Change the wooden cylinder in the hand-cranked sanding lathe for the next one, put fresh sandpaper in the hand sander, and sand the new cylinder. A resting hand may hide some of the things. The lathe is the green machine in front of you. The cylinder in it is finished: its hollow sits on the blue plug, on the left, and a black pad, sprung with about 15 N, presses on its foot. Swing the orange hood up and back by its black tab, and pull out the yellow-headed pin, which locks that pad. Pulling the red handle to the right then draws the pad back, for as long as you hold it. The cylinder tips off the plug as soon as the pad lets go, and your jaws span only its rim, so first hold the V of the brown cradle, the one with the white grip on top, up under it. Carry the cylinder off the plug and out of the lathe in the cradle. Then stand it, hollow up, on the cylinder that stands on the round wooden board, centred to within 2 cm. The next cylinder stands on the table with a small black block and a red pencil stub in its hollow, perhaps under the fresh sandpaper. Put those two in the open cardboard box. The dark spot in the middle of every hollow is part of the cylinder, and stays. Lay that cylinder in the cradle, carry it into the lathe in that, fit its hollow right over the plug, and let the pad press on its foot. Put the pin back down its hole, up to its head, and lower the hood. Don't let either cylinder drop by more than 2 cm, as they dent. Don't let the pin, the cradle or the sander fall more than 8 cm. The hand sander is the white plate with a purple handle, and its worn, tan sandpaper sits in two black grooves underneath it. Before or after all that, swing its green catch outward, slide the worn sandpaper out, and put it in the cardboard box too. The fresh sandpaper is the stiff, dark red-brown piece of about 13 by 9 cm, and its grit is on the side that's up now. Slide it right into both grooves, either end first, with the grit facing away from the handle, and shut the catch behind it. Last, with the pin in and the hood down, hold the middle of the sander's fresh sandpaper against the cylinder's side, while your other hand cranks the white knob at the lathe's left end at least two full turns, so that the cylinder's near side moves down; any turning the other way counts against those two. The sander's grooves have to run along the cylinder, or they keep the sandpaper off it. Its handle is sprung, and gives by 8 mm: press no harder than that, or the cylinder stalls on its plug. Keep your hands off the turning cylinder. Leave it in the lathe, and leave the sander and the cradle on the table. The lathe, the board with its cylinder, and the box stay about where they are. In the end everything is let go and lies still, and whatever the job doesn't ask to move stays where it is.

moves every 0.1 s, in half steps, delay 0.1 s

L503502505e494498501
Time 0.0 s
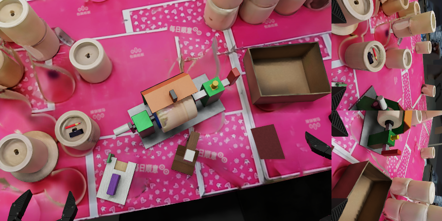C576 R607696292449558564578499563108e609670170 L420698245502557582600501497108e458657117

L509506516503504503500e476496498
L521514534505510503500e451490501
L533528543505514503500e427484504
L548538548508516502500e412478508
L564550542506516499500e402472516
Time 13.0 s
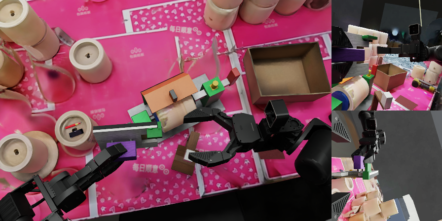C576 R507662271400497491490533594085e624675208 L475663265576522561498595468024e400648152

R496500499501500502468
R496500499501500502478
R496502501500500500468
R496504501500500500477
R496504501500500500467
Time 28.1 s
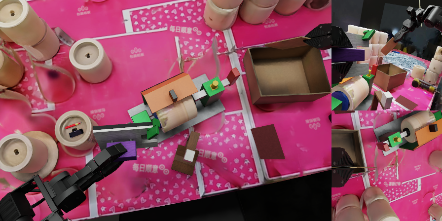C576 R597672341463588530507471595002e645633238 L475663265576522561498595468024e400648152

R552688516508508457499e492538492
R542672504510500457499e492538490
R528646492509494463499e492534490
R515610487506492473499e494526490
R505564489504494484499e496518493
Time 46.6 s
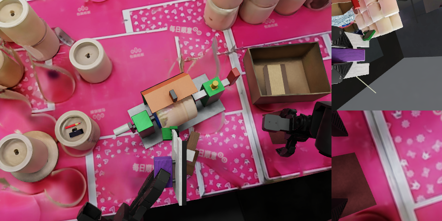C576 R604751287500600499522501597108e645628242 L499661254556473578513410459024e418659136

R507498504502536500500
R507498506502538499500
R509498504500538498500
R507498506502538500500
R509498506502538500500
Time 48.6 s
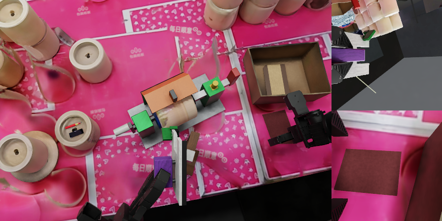C576 R609751284499600500596501528108e645626242 L499661254556473578513410459024e418659136

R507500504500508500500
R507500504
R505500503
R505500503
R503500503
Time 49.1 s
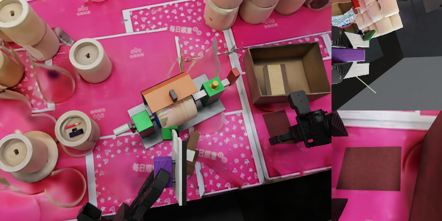C576 R609751284499600499597501525108e645625242 L499661254556473578513410459024e418659136

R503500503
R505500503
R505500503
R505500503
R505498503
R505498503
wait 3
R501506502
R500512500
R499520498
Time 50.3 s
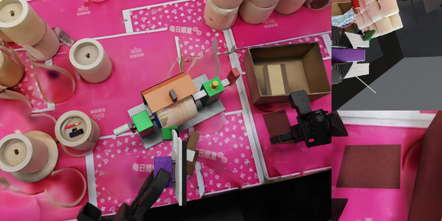C576 R610751284500600500597500525108e645625242 L499661254556473578513410459024e418659136

R497520495
R497518495
R497518495
R499514496
R499512498
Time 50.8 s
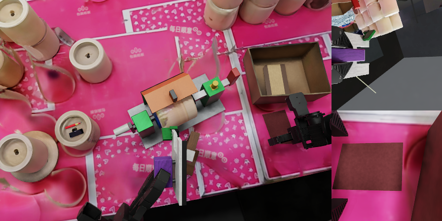C576 R610756283500600500597500525108e645628242 L499661254556473578513410459024e418659136

R498512500
R497514497
R497512497
R497512497
R498510500
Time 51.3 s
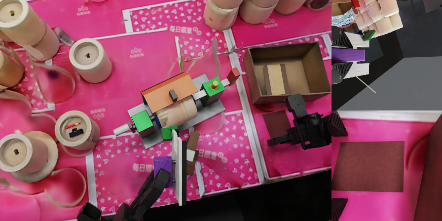C576 R611758283500600500597500525108e644630242 L499661254556473578513410459024e418659136

R498508500
R498508500
R496506499
R497504497
R498502500500500500495
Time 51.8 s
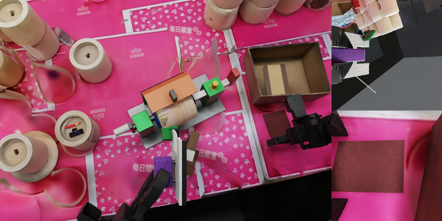C576 R611759283500600500597500525108e644631242 L499661254556473578513410459024e418659136

R498500500500500500495
R498498500500500500495
R496498499500500500492
R498496500500500500492
R498496500500500500492
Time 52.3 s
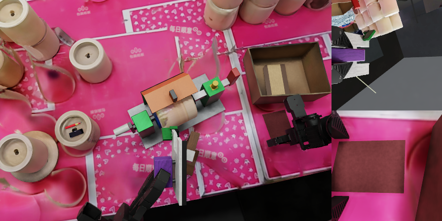C576 R611759283500600500597500525100e644631242 L499661254556473578513410459024e418659136

R498496500500500500492
R496496499500500500492
R498496500500500500492
R498498500500500500492
R498498500500500500492
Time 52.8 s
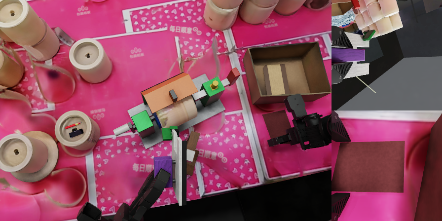C576 R610758283500600500597500525093e644630242 L499661254556473578513410459024e418659136

R498498500500500500492
R498496500500500500492
R500498500500500500492
R500498500500500500492
R498498500500500500495
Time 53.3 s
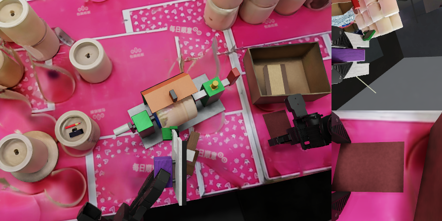C576 R610757283500600500597500524089e645630242 L499661254556473578513410459024e418659136

R498500500500500500506
hold
R499490498500500502490
R499482498
R499464496502500499490
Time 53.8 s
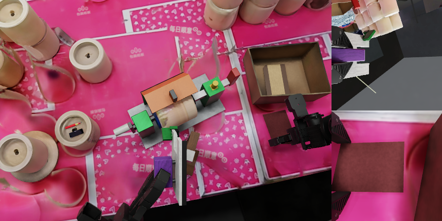C576 R611756283500600499597500524089e645627241 L499661254556473578513410459024e418659136

R497450493506498499490
R494452492513498497490
R490460491520498492490
R478470489527496492490
R477476493531494491490
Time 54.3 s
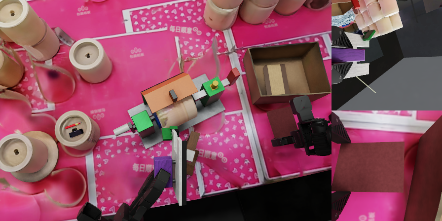C576 R609745284504599513597493524089e646616240 L499661254556473578513410459024e418659136

R474480490533496491490
R472482489533496491490
R470484487533496491490
R468484488533496491490
R466486486531496491490
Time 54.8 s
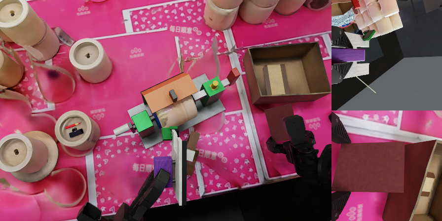C576 R604738286513586549594473522089e647618238 L499661254556473578513410459024e418659136

R467486490532498493490
R467486490532498493490
R471488491533496491490
R470488495533496491490
R472486496533498491490
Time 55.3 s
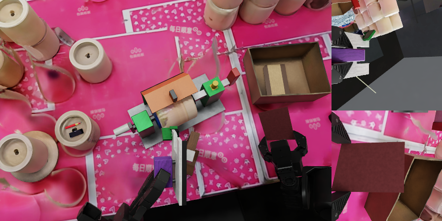C576 R597732286518564574590458514089e646634235 L499661254556473578513410459024e418659136

R474486496535498492490
R474486496535498490490
R474488496533498489490
R472486498533496489490
R476484498535496490490
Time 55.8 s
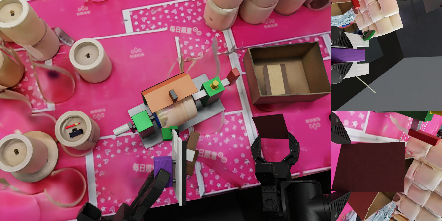C576 R591727287520537591586449502089e642650229 L499661254556473578513410459024e418659136

R482484496535500490490
R482480500533500489490
R479474503531498491490
R476464513530494493490
R474456516530492493490
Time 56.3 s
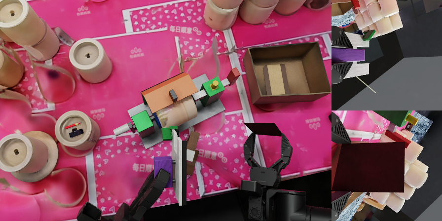C576 R583719288517503599581443488089e636663215 L499661254556473578513410459024e418659136

R469444526530490493490e487516478
R466436531528488494490e490512481
R468428534526486496490
R464420539523484497490
R459408546523482497490e510488509
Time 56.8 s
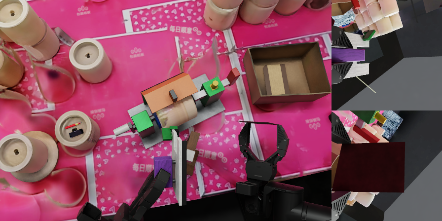C576 R574702296504479598580443484089e635664214 L499661254556473578513410459024e418659136

R456400549523480497490e511486505
R459404544522480495490
R456406541522478495490
R453410536522478493490
R450414531525478491490e505488522
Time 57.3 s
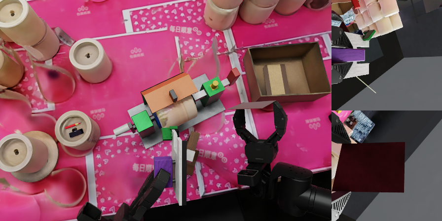C576 R563681305485463592580441489089e637661219 L499661254556473578513410459024e418659136

R447420523525478489490e504492519
R448426519523478489490
R443432514524476485490
R442436509524476483490
R441444505524478483490
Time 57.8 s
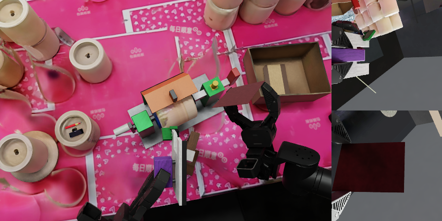C576 R548664310461449577575434494089e638657226 L499661254556473578513410459024e418659136

R442446503525476481490
R440446500525476481490
R440446500527478482490
R440446500527478482490
R442448501525476481490
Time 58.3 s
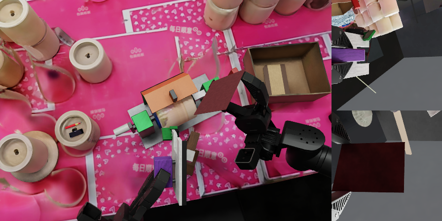C576 R530650309435444551562422493089e638654235 L499661254556473578513410459024e418659136

R442448501525476481490
R444448501527478482490
R449454500527480480490
R451460501525482479490
R463470502521486482490
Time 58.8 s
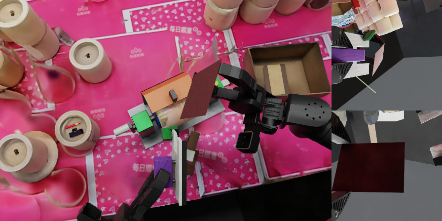C576 R516640308417450525548413487089e635652244 L499661254556473578513410459024e418659136

R475478500515490487490
R482484500513492489490
R482488500511492490490
R489490502507496496490
R488494499508496494490
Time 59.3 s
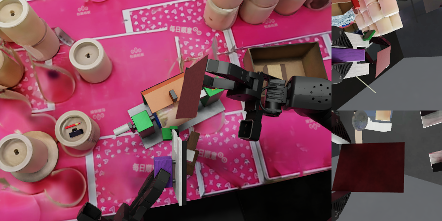C576 R511637308411457514540410481089e632650250 L499661254556473578513410459024e418659136

R484496498511494488490
R485492501511494488490
R488492499511494490490
R490496498508496494490
R490496500508498492490
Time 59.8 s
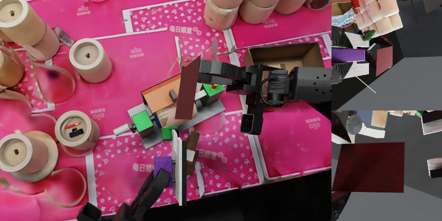C576 R508637307407465506533409476089e631649253 L499661254556473578513410459024e418659136

R490500498509496490490
R492498498509496490490
R492500500509496490490
R490500500511496488490
R493498503508498494490
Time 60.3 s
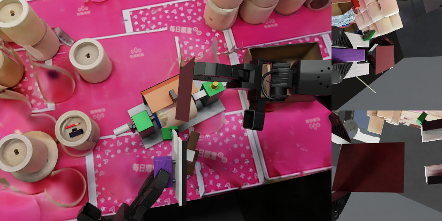C576 R506638306403475500524408470089e630647256 L499661254556473578513410459024e418659136

R494498499505498495490
R493504496506496491490
R492502498509496488490
R492500500511496488490
R492498498510498492490
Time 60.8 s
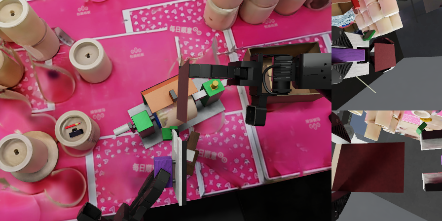C576 R505639306401484496516408464089e629645258 L499661254556473578513410459024e418659136

R492498498508498492490
R491500496508496492490
R494496499505498495490
R498498501
hold
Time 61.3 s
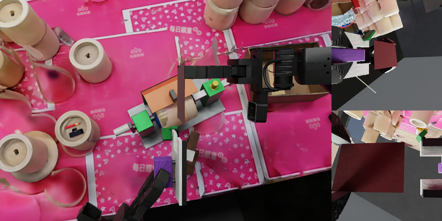C576 R503639306401490494512409460089e628644259 L499661254556473578513410459024e418659136

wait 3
R499500496
R498502491
R500508482
R500512475
R500510484
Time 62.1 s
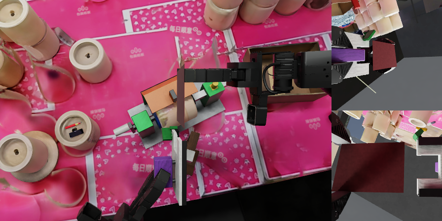C576 R503640302401489494512409460089e630644258 L499661254556473578513410459024e418659136

R500508482
R501508480
R502512476
R501512478
R502512476
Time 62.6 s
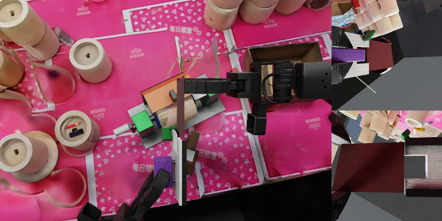C576 R503643297401489494512409460089e633643255 L499661254556473578513410459024e418659136

R500512473
R500514473
R501512471
R502510476
R502512476
